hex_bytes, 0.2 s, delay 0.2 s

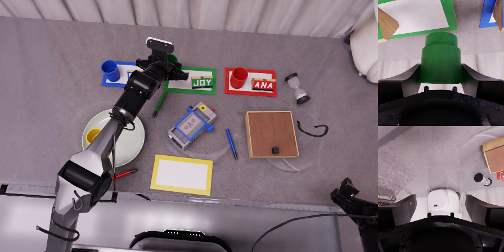R 407 570 49, 42 64 65, -84 0 54, 84. L -60 668 472, 23 62 75, -95 -1 31, 53. Camera 762, 1 94 35, 100 -1 0

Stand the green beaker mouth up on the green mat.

80080080080080080000E8127FE808801809802DA8
